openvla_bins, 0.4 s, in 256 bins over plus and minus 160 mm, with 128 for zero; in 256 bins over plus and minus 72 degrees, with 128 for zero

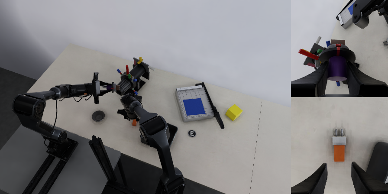R -66 123 1236, 2 47 88, 98 15 -11, 39. L -197 -52 1191, 83 -9 55, -2 98 19, 28. Camera 1154, 0 -58 -82

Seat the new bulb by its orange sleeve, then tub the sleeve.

129 140 154 129 129 128 101 128 128 128 128 128 128 0
